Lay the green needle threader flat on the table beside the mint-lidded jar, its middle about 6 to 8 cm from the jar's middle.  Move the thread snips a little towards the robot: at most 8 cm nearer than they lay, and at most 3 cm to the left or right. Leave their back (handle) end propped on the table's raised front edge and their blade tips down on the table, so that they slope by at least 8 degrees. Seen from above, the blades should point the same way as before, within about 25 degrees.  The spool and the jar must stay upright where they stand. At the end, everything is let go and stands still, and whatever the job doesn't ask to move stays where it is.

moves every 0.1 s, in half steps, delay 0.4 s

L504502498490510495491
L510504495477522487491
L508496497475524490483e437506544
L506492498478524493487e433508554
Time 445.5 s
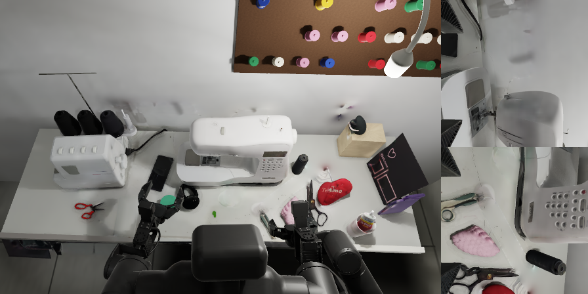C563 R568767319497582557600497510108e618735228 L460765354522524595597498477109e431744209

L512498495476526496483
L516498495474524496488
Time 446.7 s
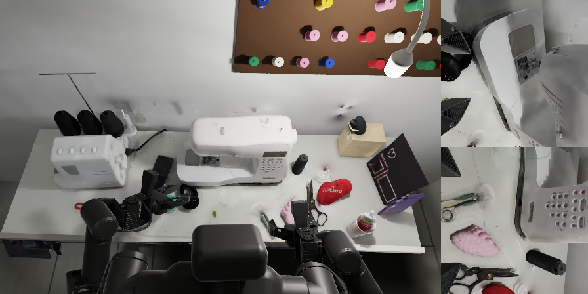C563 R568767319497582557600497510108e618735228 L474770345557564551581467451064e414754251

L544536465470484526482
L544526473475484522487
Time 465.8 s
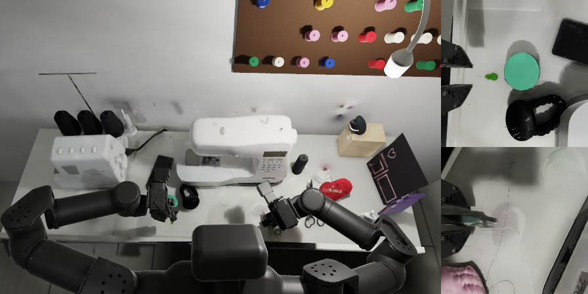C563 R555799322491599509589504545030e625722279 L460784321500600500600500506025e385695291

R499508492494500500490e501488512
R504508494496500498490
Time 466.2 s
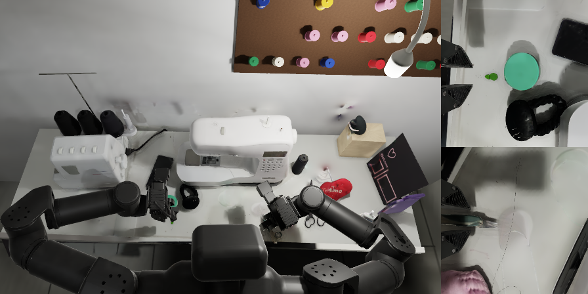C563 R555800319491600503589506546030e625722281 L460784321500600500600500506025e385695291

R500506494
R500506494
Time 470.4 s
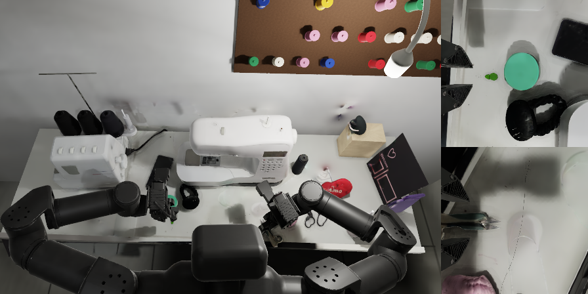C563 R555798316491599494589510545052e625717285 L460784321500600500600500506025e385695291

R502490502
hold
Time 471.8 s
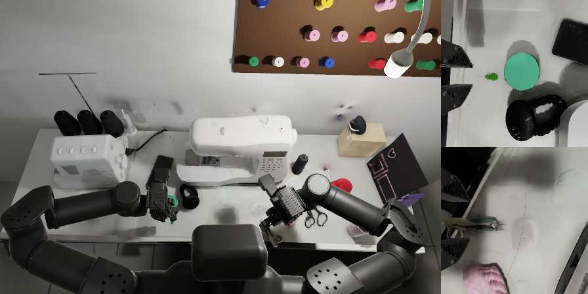C563 R555783316492599495589510545052e627709286 L460784321500600500600500506025e385695291

hold
hold
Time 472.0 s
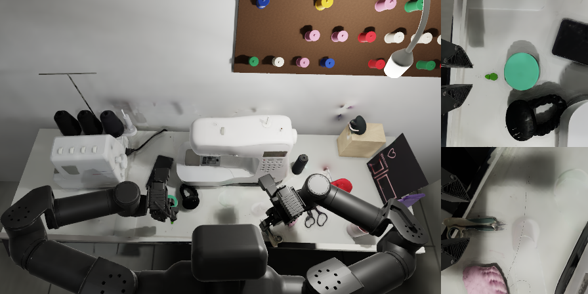C563 R555783316492599495589510545052e627709286 L460784321500600500600500506025e385695291

done
